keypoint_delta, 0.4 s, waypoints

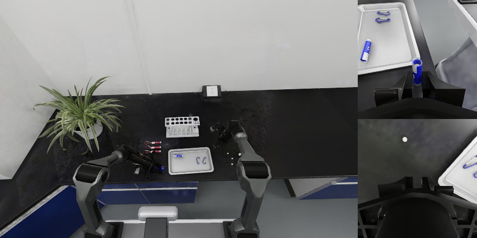R 227 839 496, -11 98 17, -82 1 -57, 14. L -130 876 352, 74 65 -16, -17 -5 -98, 12. Camera 921, -2 77 63, 100 3 0

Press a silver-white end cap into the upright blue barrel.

R619522476513499505513504491 L500500500502501512498499488
